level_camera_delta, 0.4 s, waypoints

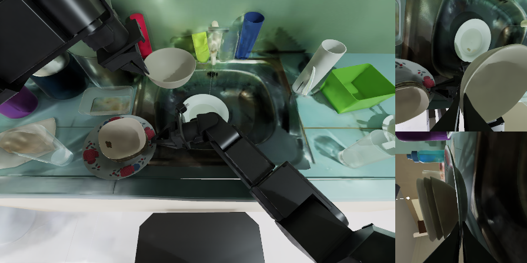R -117 461 229, -96 23 -15, 22 97 3, 3. L -124 298 336, 35 93 13, 87 -37 33, 4. Base. Camera 511, 1 87 49, 100 -1 0

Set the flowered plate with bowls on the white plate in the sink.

R637496569502509501497 L500500500500500500496 B500500500
